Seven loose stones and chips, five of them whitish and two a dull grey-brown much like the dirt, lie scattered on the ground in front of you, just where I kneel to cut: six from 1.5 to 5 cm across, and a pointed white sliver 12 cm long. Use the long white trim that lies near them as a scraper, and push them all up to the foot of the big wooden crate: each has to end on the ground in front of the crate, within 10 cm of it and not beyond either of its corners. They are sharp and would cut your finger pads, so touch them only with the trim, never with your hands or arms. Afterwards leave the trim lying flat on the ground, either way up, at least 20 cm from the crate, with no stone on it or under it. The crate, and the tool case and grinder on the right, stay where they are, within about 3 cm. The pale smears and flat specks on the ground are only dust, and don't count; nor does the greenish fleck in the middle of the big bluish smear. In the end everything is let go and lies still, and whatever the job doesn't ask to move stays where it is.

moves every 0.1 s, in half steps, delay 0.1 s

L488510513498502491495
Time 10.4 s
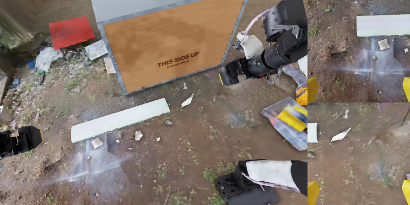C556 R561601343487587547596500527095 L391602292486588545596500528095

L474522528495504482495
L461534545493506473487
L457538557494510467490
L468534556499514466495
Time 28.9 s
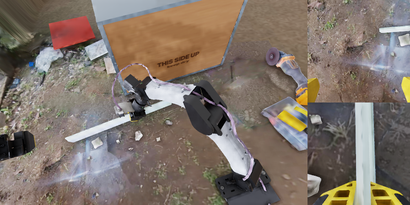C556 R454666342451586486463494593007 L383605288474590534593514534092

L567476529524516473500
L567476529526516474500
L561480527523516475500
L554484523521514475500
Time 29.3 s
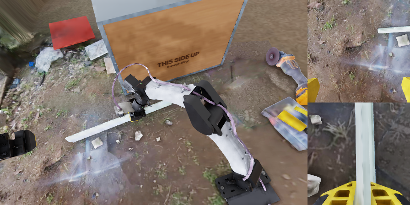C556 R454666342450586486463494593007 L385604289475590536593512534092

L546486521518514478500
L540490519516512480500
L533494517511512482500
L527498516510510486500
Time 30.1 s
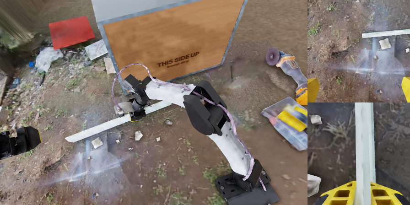C556 R454666342450586486463494593007 L391602291486589544596500529092

L499502502
hold
L496502501
L496502501
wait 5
R505482495496502499493
R513466489493502496493
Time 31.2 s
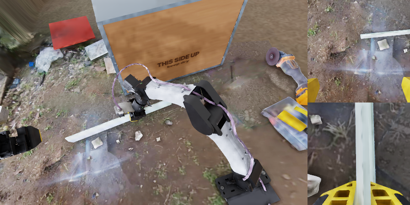C556 R454666342451586486463494593007 L391602292487588545596500529092

R511436489493506496493
R509410488494510498493
R513408483494520498493
R520416474493530496493
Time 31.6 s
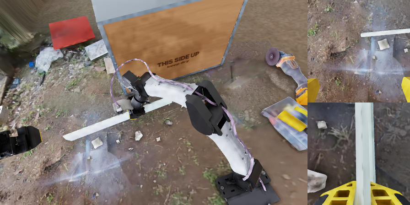C556 R455658342451586485466497594007 L391602292487589545596500529092

R516430465492534498493
R511450460494534498493
R509470461494534498493
R502478469498536501493
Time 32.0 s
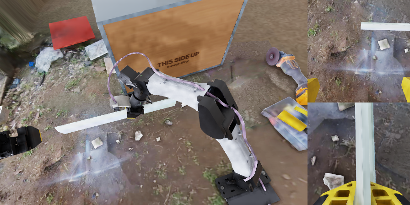C556 R456649334449585488478501598007 L391602292487589544596500529092

R503480457494544500493
R503476443491550502493
R502474455493542502493
R497472451492544506493
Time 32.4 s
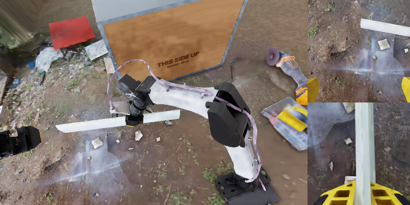C556 R457648323450586490494508600007 L391602292487589544596500529092

R493478450490550506493
R499488465493544504493
R491484456490546506493
R486482453490550508493
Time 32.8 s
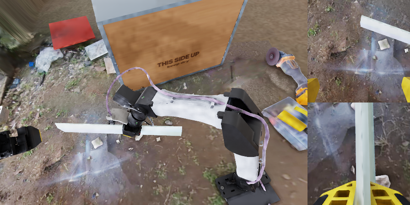C556 R456647314448585493511515598007 L391602292487589544596500529092

R490484470494542507493
R484482460493544509493
R476482458491550512493
R484484475495544511493
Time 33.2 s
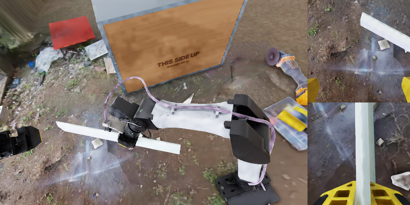C556 R454647304447585496528522593007 L391602292487589544596500529092

R477484465492546512493
R469482462492552514493
R460494458490558514493
R451504451490558514493
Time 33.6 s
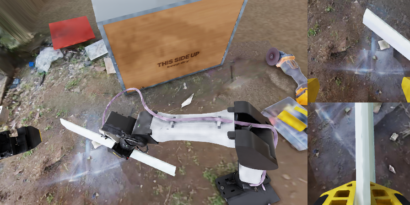C556 R449647293445584499543529585007 L391602292487589544596500529092

R460506472494550513493
R456508480497546512493
R453508481497540510493
R450504480499536510493
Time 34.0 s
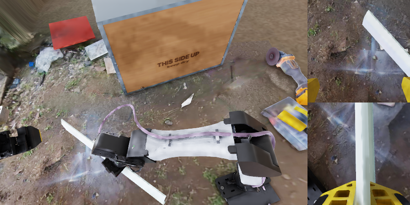C556 R444648284443582503556536575007 L391602292487589544596500529092

R450500480503532513493
R456500488505528514493
R463504498505526512493
R467508506506524508493
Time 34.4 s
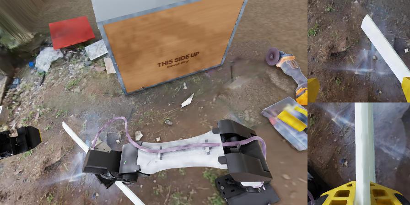C556 R439650276442581505561539569007 L391602292487589544596500529092

R471506509508522508493
R471502509508520508493
R475500510508518508493
R475500510510516509493
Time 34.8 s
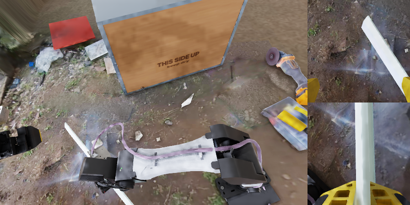C556 R437651274443582506564540566007 L391602292487589545596500529092

R475502510510516509493
R476502510510514509493
R480500513510514509493
R483496518510512509493
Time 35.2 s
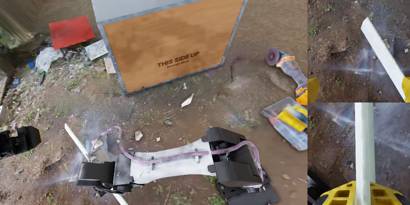C556 R436653272443582507565540565007 L391602292487589545596500529092

R482494522510512509493
R483494522511512507493
R484494520511512507493
R486494519509510507493
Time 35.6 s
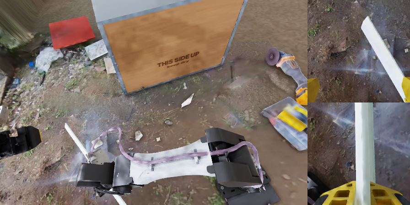C556 R435652273442581510566540564007 L391602292487589545596500529092

R492496514507508504493
R495498509505504504493
R499500504
hold
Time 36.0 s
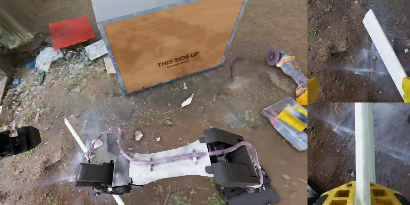C556 R434651275440579514567540563007 L391602292487589545596500529092

R502504499
R505504497
R504506499
R504504499
R504504499
R504504499
R504504499
R504504499
R508532486
R514558473501498498493
